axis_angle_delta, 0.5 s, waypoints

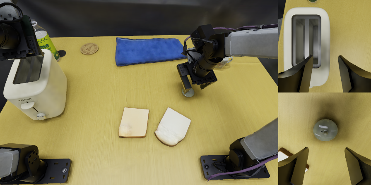R 291 -238 59, 29 5 -96, 25 -97 2, 72. L 292 314 249, 74 16 -66, 20 -98 -1, 49. Camera -81 -9 557, 58 -1 -82, -2 -100 0

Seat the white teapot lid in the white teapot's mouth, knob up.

right position: 0.8 1.0 -2.3; rotation: 0.90 -0.43 0.11 4.7; gripper: 7.2
left position: 0.0 0.0 0.0; gripper: 5.0
